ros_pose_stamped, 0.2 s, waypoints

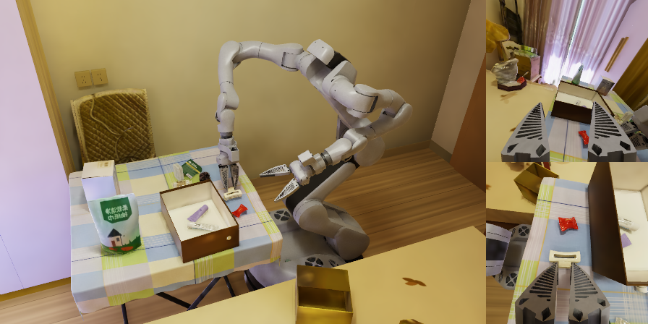R 413 -36 54, 5 31 -95, 100 6 7, 31. L 345 247 237, 94 -3 -34, 8 -95 30, 119. Camera 910 1480 1286, -29 -77 -56, -94 35 0
right_pose: {position: {x: 0.4133, y: -0.0364, z: 0.0544}, orientation: {x: -0.674, y: -0.721, z: -0.131, w: 0.089}}
right_gripper: {position: 0.0309}
left_pose: {position: {x: 0.3449, y: 0.2472, z: 0.2375}, orientation: {x: 0.811, y: 0.119, z: 0.564, w: 0.100}}
left_gripper: {position: 0.1191}

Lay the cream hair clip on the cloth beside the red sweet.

right_pose: {position: {x: 0.4126, y: -0.0372, z: 0.0485}, orientation: {x: -0.675, y: -0.721, z: -0.130, w: 0.089}}
right_gripper: {position: 0.0274}
